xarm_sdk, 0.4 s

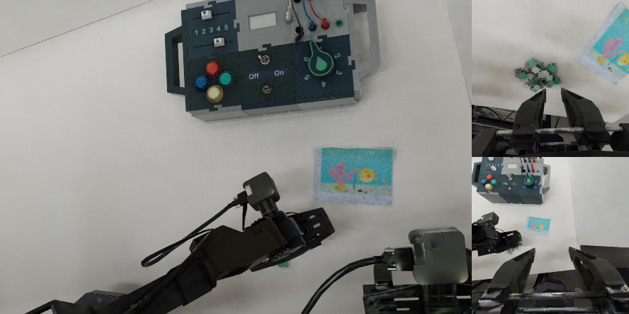R 212 -258 247, 50 7 -86, 13 -99 -1, 68. L 197 -74 51, -12 -5 -99, 45 -89 -1, 30. Camera 292 -200 859, 7 29 -95, 2 -96 -29
right.set_servo_cartesian([211.7, -258.3, 246.5, -179.4, -30.4, 7.0])
right.set_gripper_position(850)
left.set_servo_cartesian([196.8, -73.9, 50.8, -179.3, 7.2, 27.0])
left.set_gripper_position(377)

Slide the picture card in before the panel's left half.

right.set_servo_cartesian([211.6, -258.2, 246.4, -179.3, -30.4, 7.0])
left.set_servo_cartesian([204.1, -79.3, 53.0, -184.5, 3.2, -20.2])
left.set_gripper_position(372)
